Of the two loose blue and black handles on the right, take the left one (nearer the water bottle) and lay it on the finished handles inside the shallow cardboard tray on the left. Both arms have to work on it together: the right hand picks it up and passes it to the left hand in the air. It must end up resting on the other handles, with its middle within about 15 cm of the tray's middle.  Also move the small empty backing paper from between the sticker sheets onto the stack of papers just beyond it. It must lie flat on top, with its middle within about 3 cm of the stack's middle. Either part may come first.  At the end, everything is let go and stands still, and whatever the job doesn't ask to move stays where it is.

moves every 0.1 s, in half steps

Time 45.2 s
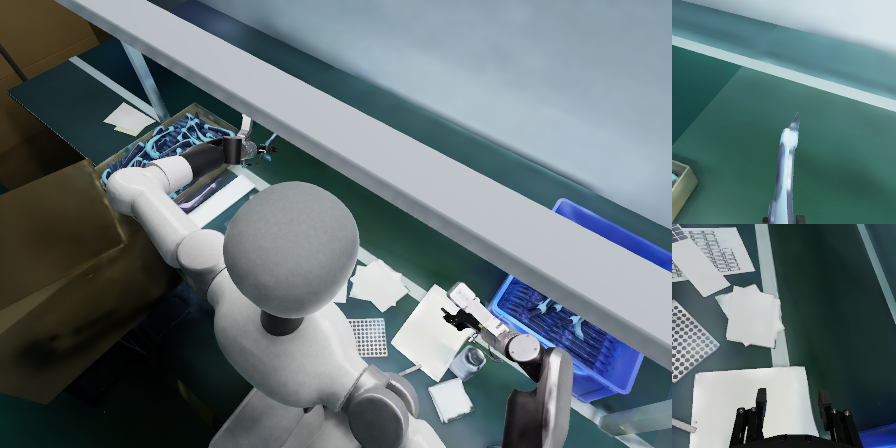C556 R571726342471565570570465562050e566697222 L431758511523565572596494474025e382682399

L251516512502444503490e451494452
L206506493506430501490e446494441
L263510487502448506490e460494455
L310506468503458505490e469496460
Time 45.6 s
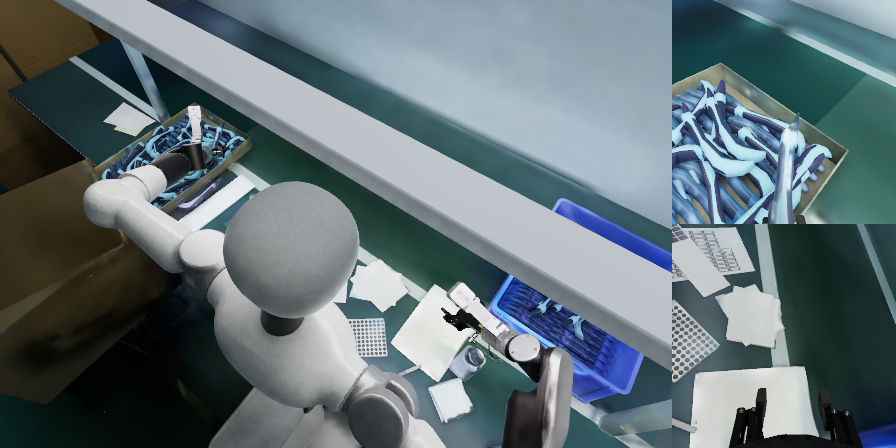C556 R571726342471565570570465562050e566697222 L387759510495563577599496510025e374681391

L301502455505450504490e469498456
L289500444503450505490e468498454
L386496463503474500490e482498471
L457500484501490502490e492498489
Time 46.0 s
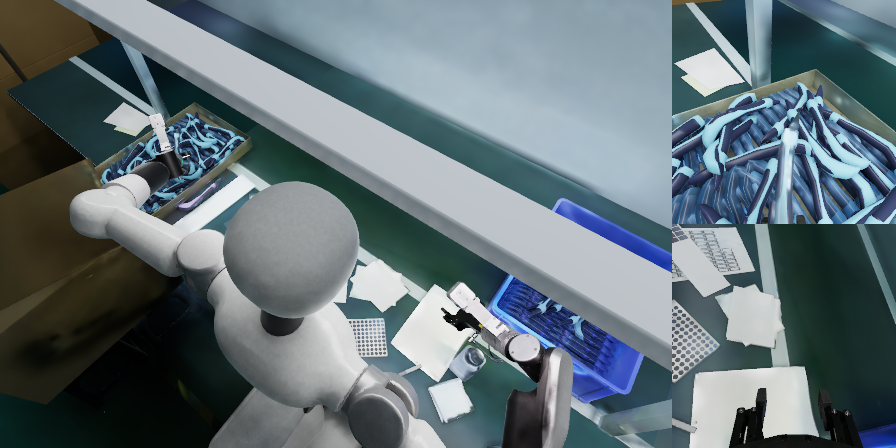C556 R571726342471565570570465562050e566697222 L354759502473561575593496537025e369681384

L488500494
hold
hold
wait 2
L499520508497502500490
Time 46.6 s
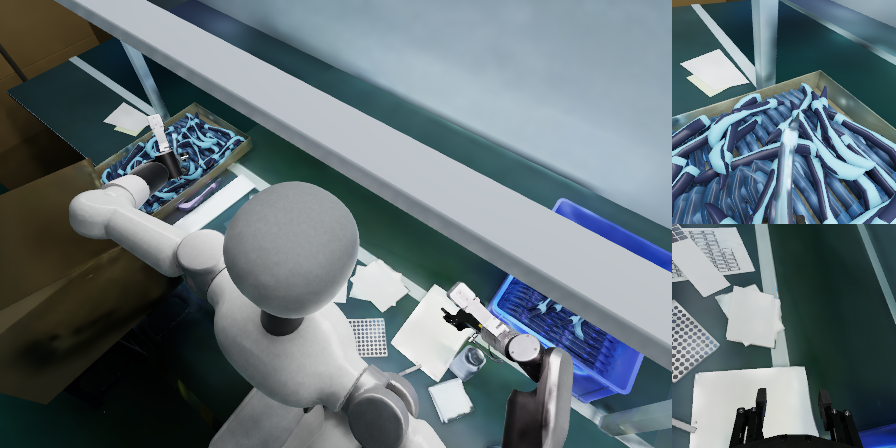C556 R571726342471565570570465562050e566697222 L353759501472560574592497538025e369681383

L498540518
L500546524
L501546522500504503490
L501542519
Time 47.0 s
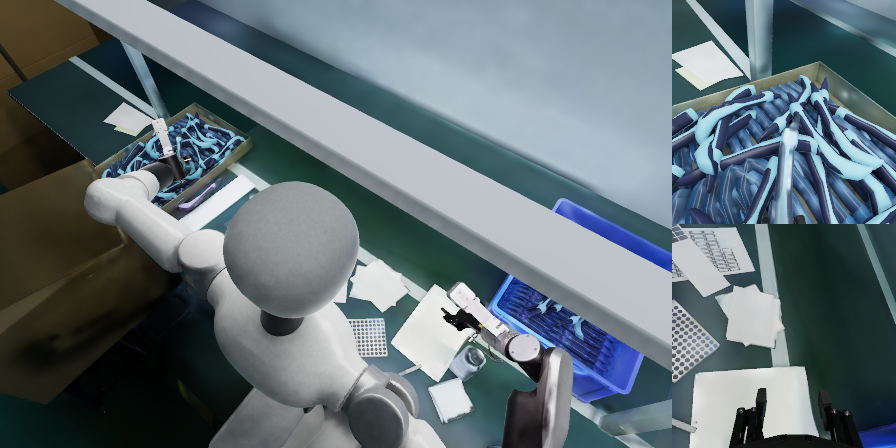C556 R571726342471565570570465562050e566697222 L353768506473561575593496537025e375682392

L499538516
L500524510
L501520504
L498518504500502500490
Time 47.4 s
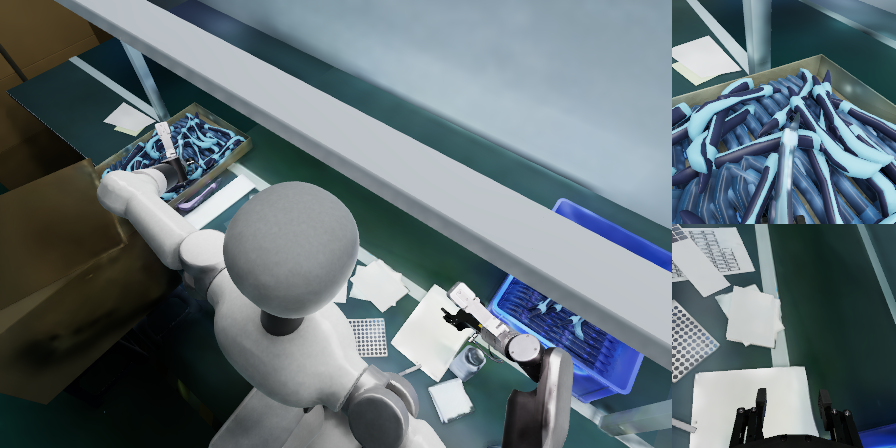C556 R571726342471565570570465562050e566697222 L352773508473561575593496536025e379684397

L501518504
L498516501
L503516500
L503514500
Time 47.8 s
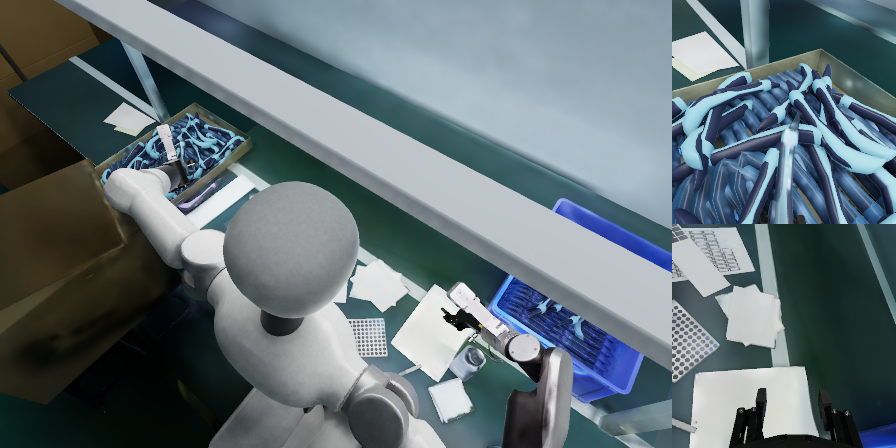C556 R571726342471565570570465562050e566697222 L352776508474561575593496536025e382685399

L501514502
L500514500
L500508500e498512497
Le495508493
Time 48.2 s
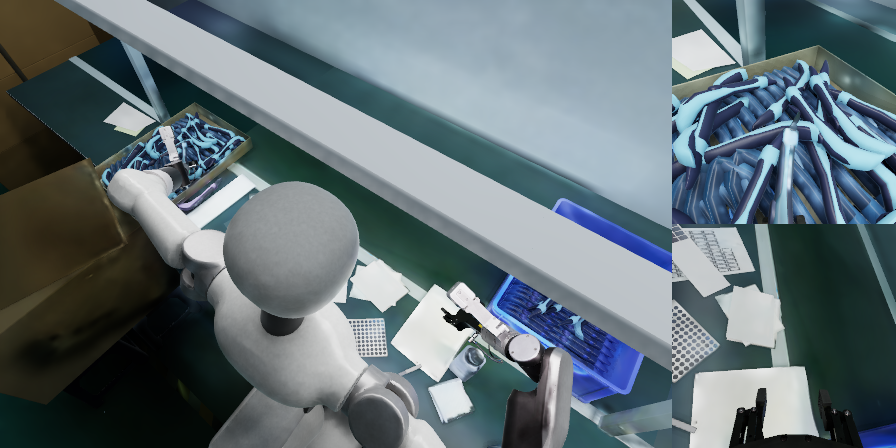C556 R571726342471565570570465562050e566697222 L353778508474561575594496535024e382687399

L495502496
L493502497
hold
hold
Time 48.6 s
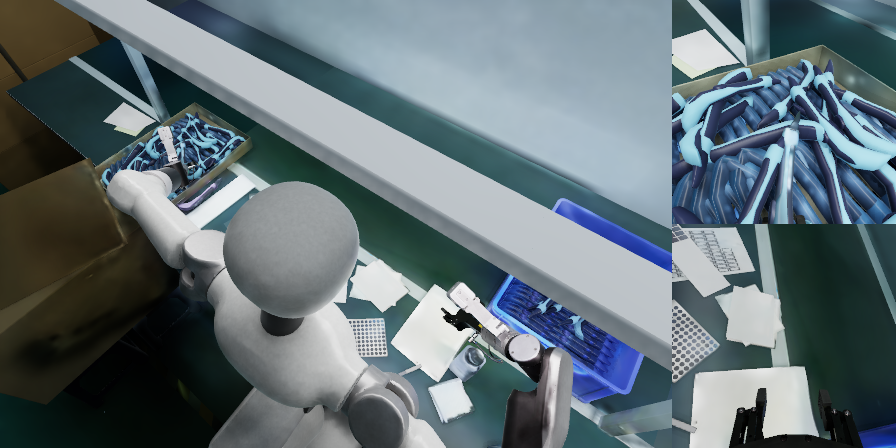C556 R571726342471565570570465562050e566697222 L352778508473561575593497536024e382687399

L504500502
hold
hold
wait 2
L500500500500500500514
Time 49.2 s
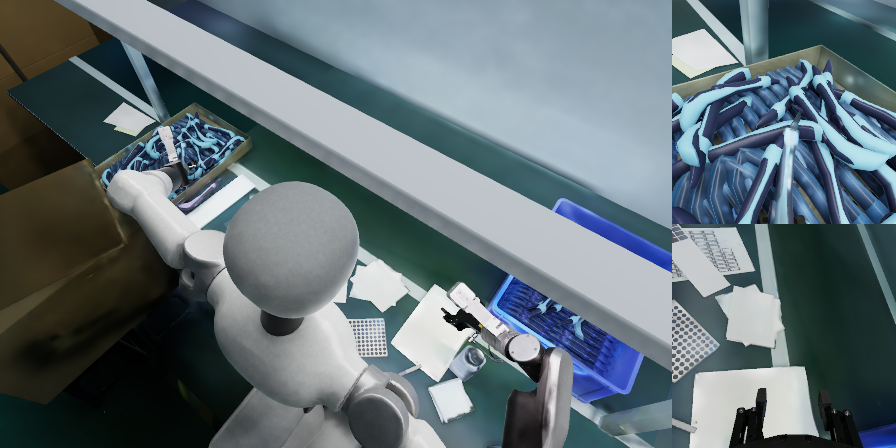C556 R571726342471565570570465562050e566697222 L352778508474561575593497536024e382687399

L500500500500500500512
L500498500500500500510
hold
L499488498
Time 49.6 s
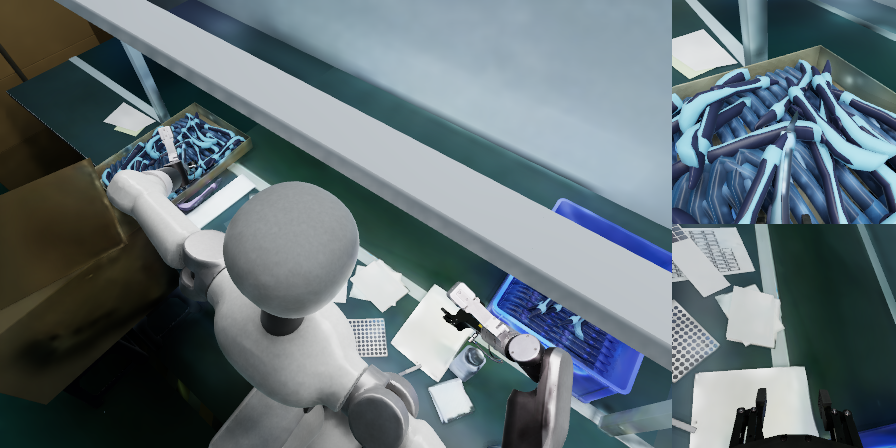C556 R571726342471565570570465562050e566697222 L353777508474561575594497535035e382687399

L500476497
L501466492
L504464488
L506462484
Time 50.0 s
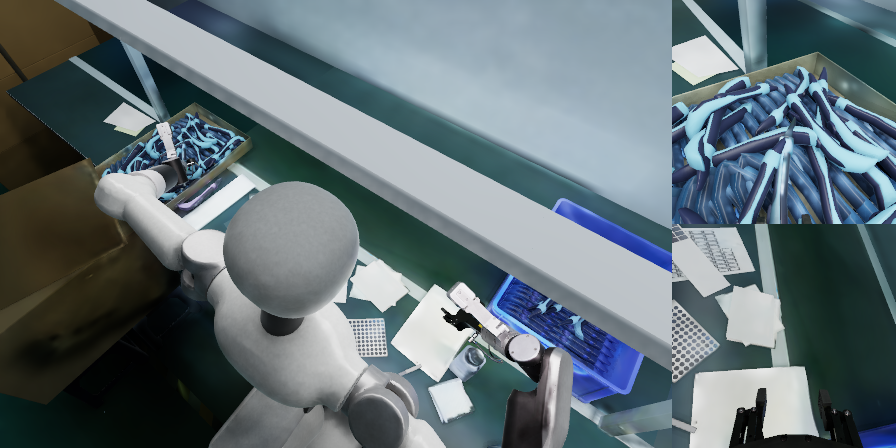C556 R571726342471565570570465562050e566697222 L353771506474561575594498535035e377683394

L506460484
L507456483
L507454483
L509454481
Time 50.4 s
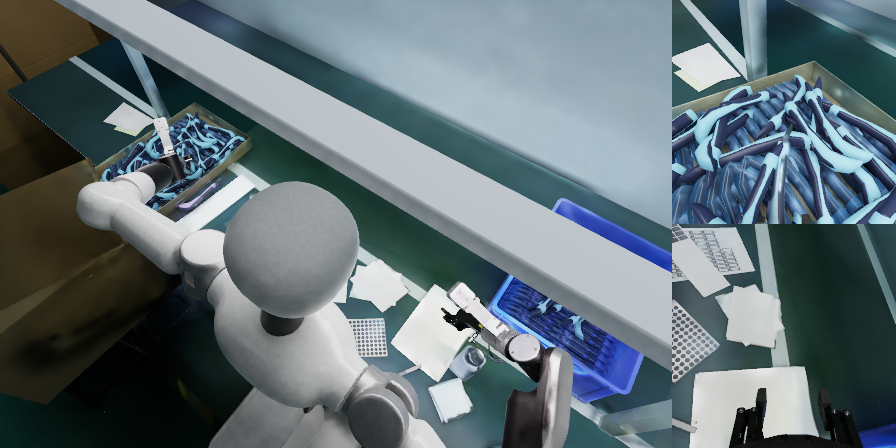C556 R571726342471565570570465562050e566697222 L355763503474561575594497535035e371680387

L509452479
L508448477
L508446477
L505468487e489484478
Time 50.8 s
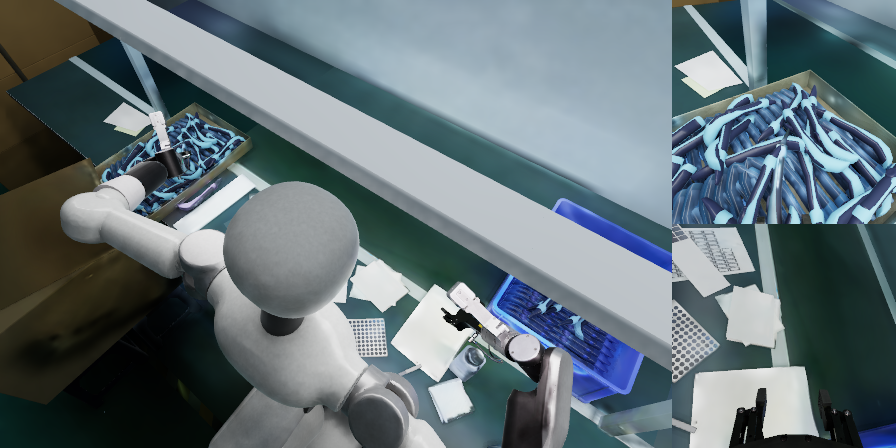C556 R571726342471565570570465562050e566697222 L357753498474561575593497535035e367678379

L502488496e499488496
hold
hold
hold
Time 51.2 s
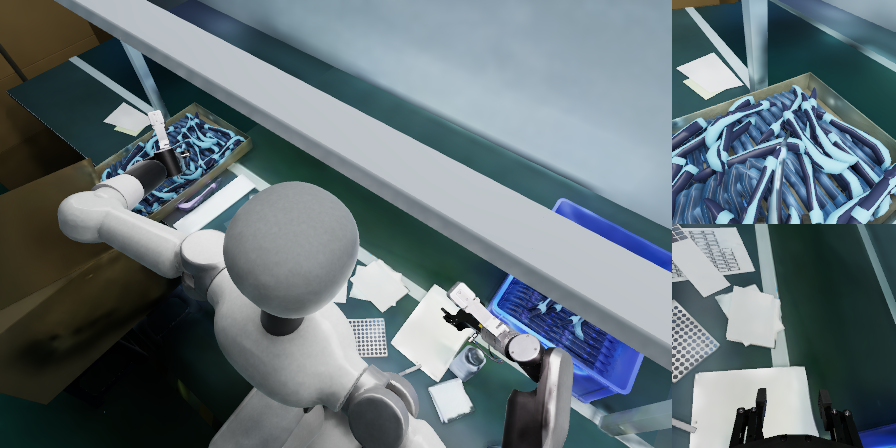C556 R571726342471565570570465562050e566697222 L357753498474561575593497536035e366677379

hold
hold
hold
hold
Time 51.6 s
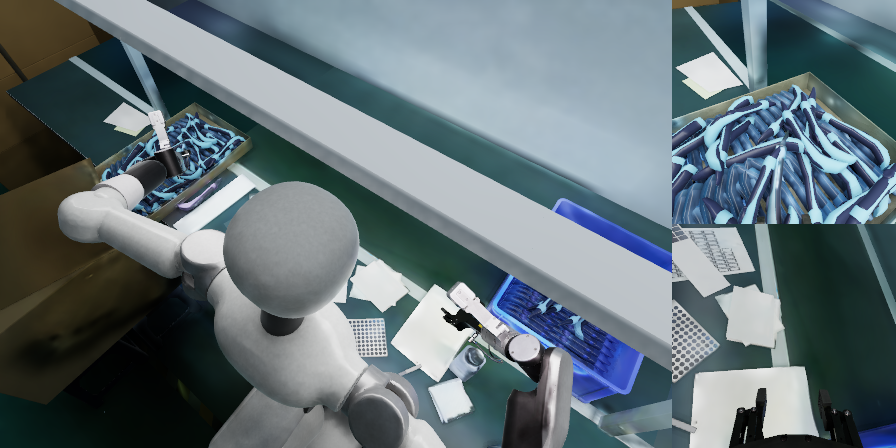C556 R571726342471565570570465562050e566697222 L357753498474561575593497535035e366677379

hold
hold
hold
hold
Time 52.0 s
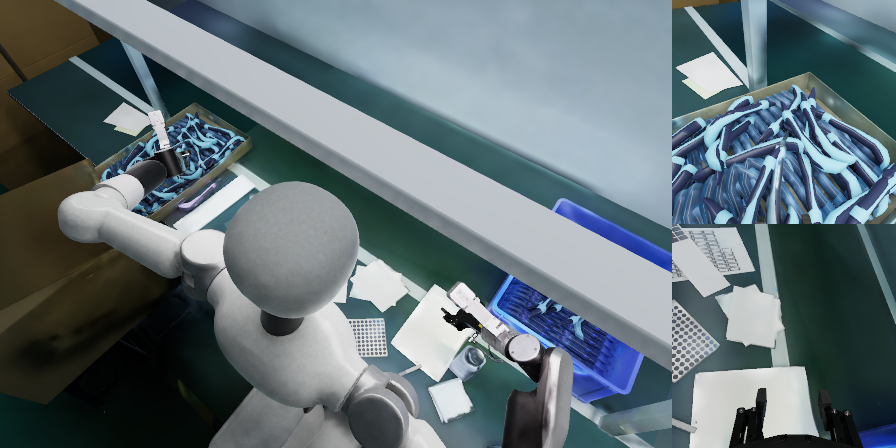C556 R571726342471565570570465562050e566697222 L357753498474561575593497535035e366677379

hold
hold
hold
hold
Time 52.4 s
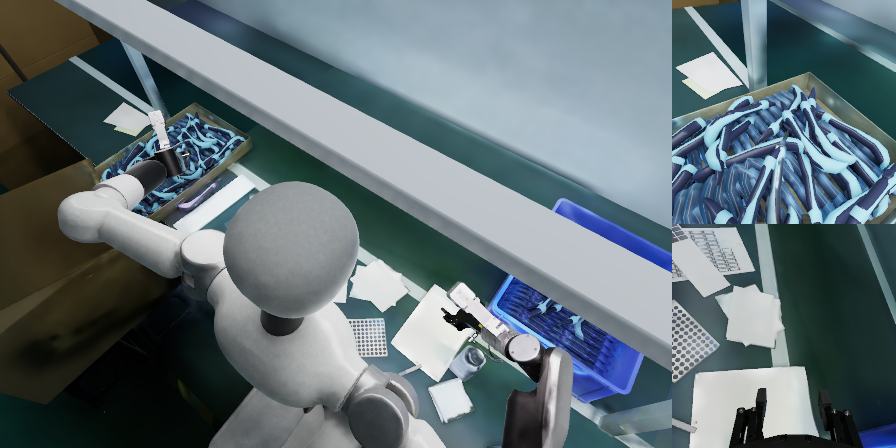C556 R571726342471565570570465562050e566697222 L357753498474561575593497535035e366677379

done
